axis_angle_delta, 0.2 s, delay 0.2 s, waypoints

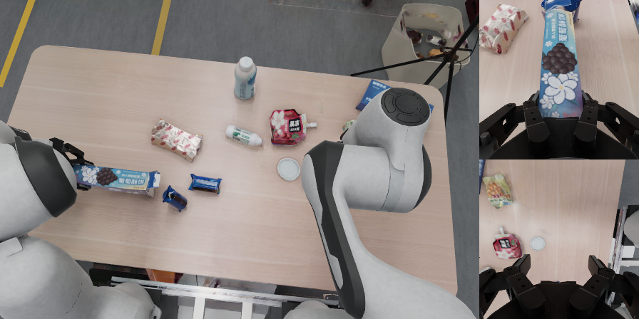R 335 -242 315, 1 2 -100, -100 1 -1, 85. L 340 408 87, 2 -57 -82, -100 -1 -2, 52. Camera 53 -30 1119, 34 2 -94, 9 -100 2

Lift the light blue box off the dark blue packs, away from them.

left position: 0.6 2.4 -3.5; rotation: -0.95 0.28 -0.11 3.6; gripper: 1.2
